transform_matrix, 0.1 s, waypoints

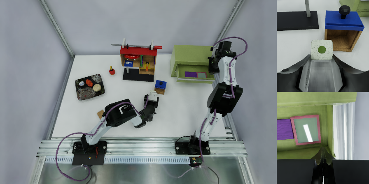R 443 -459 170, 46 -16 -87, -13 -98 12, 0. L 340 -80 47, 98 -20 -1, -20 -98 2, 39. Camera -174 2 951, 51 1 -86, 1 -100 -1
right matrix: 0.880 -0.125 0.458 0.443 -0.055 -0.985 -0.164 -0.459 0.471 0.119 -0.874 0.170; gripper: 0.000
left matrix: 0.018 -0.198 0.980 0.340 0.021 -0.980 -0.198 -0.080 1.000 0.024 -0.013 0.047; gripper: 0.039

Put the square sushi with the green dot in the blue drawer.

right matrix: 0.882 -0.128 0.454 0.443 -0.057 -0.984 -0.167 -0.459 0.468 0.122 -0.875 0.170; gripper: 0.001
left matrix: 0.019 -0.200 0.980 0.334 0.002 -0.980 -0.200 -0.104 1.000 0.006 -0.018 0.034; gripper: 0.032
